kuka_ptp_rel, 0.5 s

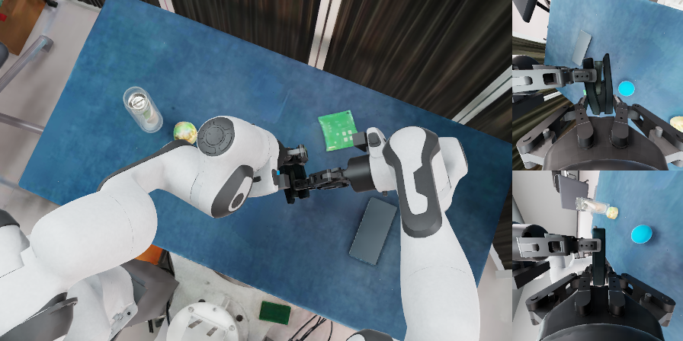R joints -33 29 40 -113 35 95 -91, 448 -34 226, -57 71 -42, 27 -32 -91, 24. L joints -23 -7 -3 -147 -32 159 98, 471 21 228, 26 -33 -91, -57 70 -42, 48. Camera 218 -64 1473, 16 11 -98, 53 -85 -1

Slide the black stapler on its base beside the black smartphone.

R: PTP_REL {A1 -0.13, A2 -0.18, A3 0.04, A4 -0.06, A5 -0.25, A6 -0.16, A7 0.39}
R: GRIP(0.1)
L: PTP_REL {A1 -0.21, A2 0.08, A3 0.01, A4 -0.16, A5 -0.74, A6 0.64, A7 0.59}
L: GRIP(72.3)
